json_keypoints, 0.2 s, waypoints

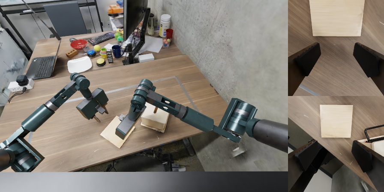R 394 77 161, 13 21 -97, 84 -54 -1, 64. L 502 241 87, -13 -19 -97, -84 54 0, 60. Base. Camera 106 -1 791, 61 0 -79, 0 -100 0
{"right": {"points": [378.2, 51.2, 276.7, 358.6, 99.7, 160.8, 429.5, 54.1, 160.4]}, "left": {"points": [517.6, 263.9, 204.0, 468.6, 262.4, 87.5, 535.7, 218.9, 87.2]}, "base": [0.0, 0.0, 0.000]}

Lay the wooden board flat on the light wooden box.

{"right": {"points": [378.1, 48.8, 258.6, 359.0, 97.3, 142.8, 429.0, 52.5, 142.4]}, "left": {"points": [514.4, 258.3, 194.5, 463.7, 260.7, 77.3, 536.5, 212.6, 77.3]}}
